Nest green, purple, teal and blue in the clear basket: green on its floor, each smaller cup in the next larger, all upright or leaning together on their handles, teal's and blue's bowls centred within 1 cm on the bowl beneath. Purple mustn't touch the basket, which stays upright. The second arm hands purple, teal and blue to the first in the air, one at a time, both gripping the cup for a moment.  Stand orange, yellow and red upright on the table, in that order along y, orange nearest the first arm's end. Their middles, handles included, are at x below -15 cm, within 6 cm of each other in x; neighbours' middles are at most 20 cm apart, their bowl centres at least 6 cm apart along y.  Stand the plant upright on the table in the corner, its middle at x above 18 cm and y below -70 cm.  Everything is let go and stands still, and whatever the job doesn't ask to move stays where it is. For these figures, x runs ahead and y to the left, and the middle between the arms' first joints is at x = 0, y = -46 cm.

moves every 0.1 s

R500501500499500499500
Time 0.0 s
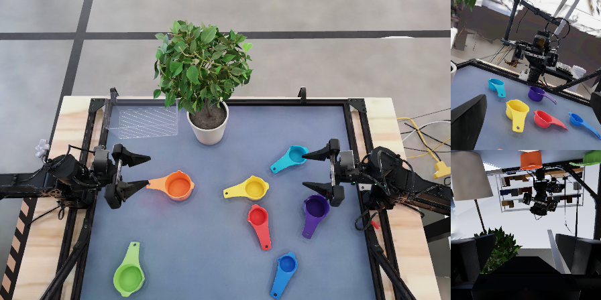C566 R559713330401506508491490401080 L454705326599492512509467406080

R499505499496500496500
R499511499493499491500
R499518498489499486500
R501522497485500481500
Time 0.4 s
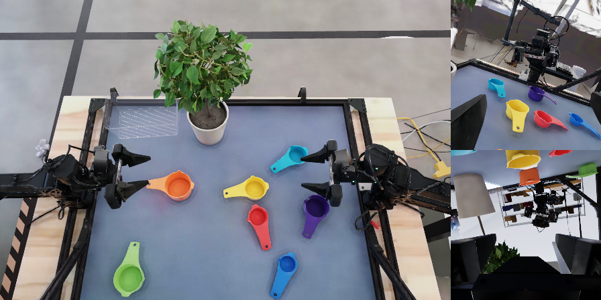C566 R559718329402521506489480403080 L454705326599492512509467406080

R503526495482501477500
R506527495480502475500
R509529493478503472500
R513529491476505470500
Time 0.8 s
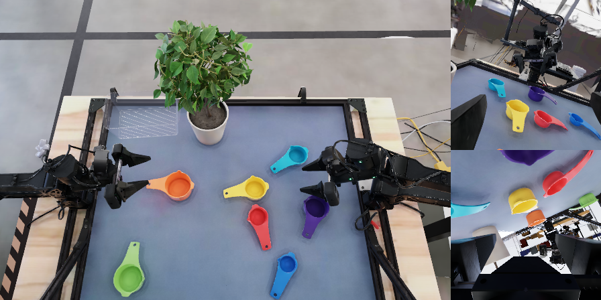C566 R563729327417556499474460412080 L454705326599492512509467406080

R517527489476507468500
R521524488476508466500
R524519487476509465500
R525515486478510465500
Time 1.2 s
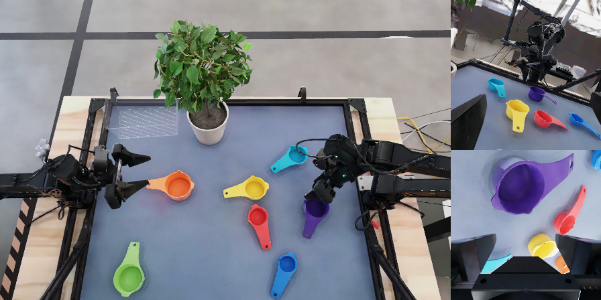C566 R571737322451586483443454432080 L454705326599492513509467406080

R525509486480511465500
R525504486482511466500
R524499487483511467500
R521495489486510469500
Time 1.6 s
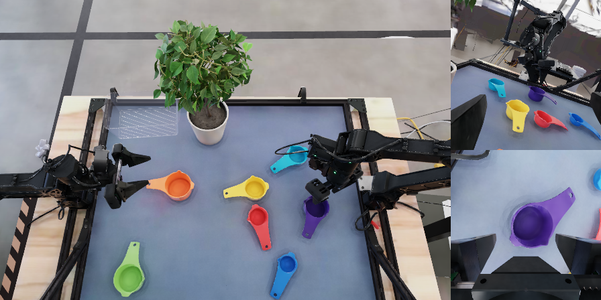C566 R581738317491593465416474452080 L454705326599492513509467406080

R517493490488509472500
R514492492491508476500
R511492494493507480500
R508494495495505485500
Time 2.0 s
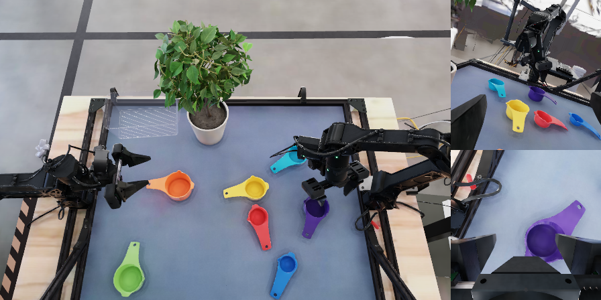C566 R585734314515588455407497463080 L454705326599492513509467406080

R504496497497503491500
R501498499498501496500
hold
hold
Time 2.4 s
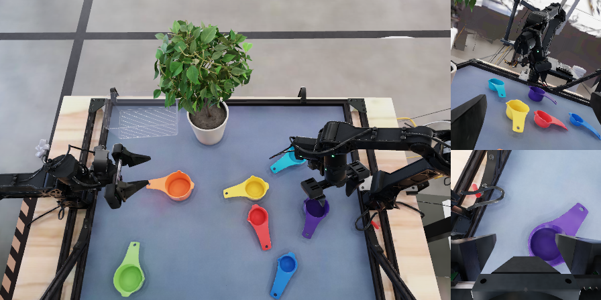C566 R586734314519586453406501465080 L454705326599492513509467406080

hold
hold
L501501499501501501500
L502502495504502504500
L503506490508504509500
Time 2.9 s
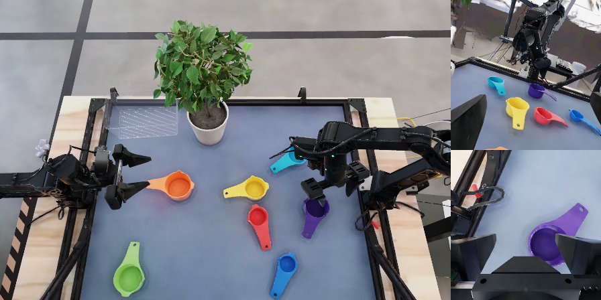C566 R586733314519586453406501465080 L455706325599496510509470405080

L505509484512508514500
L506514481515511518500
L506516476519514520500
L504519472522517522500
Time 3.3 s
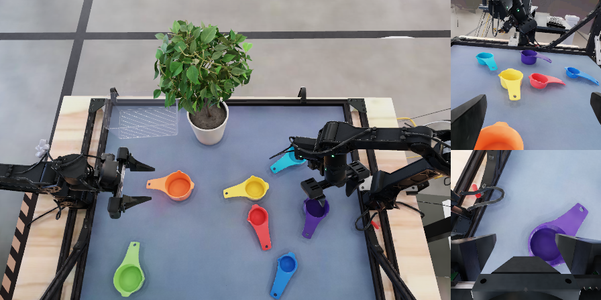C566 R586733314519586453406501465080 L457712317598520496497494400080

L502521470524520523500
L499522468525524524500
L496524466525528524500
L493523465525531523500
